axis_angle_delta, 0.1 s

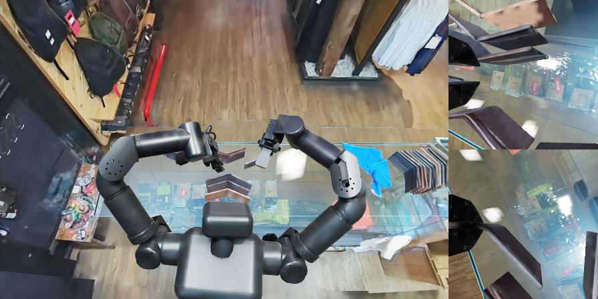R 479 -172 136, 20 -6 -98, 32 95 1, 5. L 386 38 134, 9 -33 -94, 96 27 0, 21. Camera -107 -5 1174, 49 3 -87, 9 -100 2

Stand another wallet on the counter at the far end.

right position: 0.1 -1.0 -0.9; rotation: 0.08 0.33 -0.94 8.1; gripper: 0.0
left position: -0.5 -1.5 -0.4; rotation: 0.37 0.11 -0.92 8.2; gripper: 2.0
